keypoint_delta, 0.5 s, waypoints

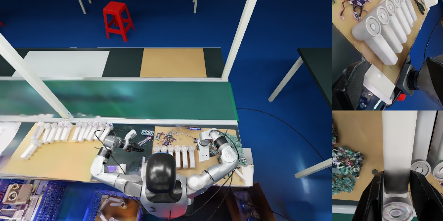R 182 1017 393, 2 100 2, -100 2 0, 27. L -166 996 388, 84 54 -5, 42 -70 -58, 67. Camera 1132, -2 84 55, 100 2 0

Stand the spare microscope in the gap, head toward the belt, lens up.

R500502499473500494526499494 L500500500502497497498503503
